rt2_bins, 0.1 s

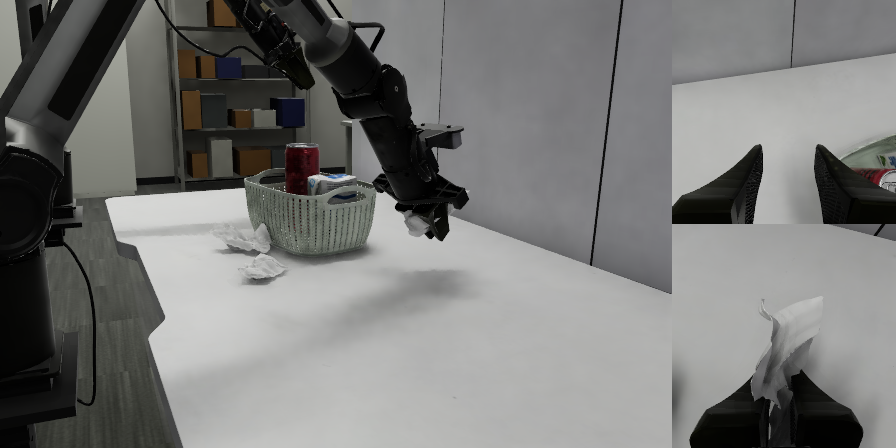R 496 -98 58, 53 19 -83, 33 -94 -1, 10. L 437 284 248, 61 -8 -79, -13 -99 0, 40. Camera 81 -800 255, 35 91 -23, 93 -36 0

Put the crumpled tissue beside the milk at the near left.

0 128 128 128 128 128 128 255 128 128 128 128 128 128 154
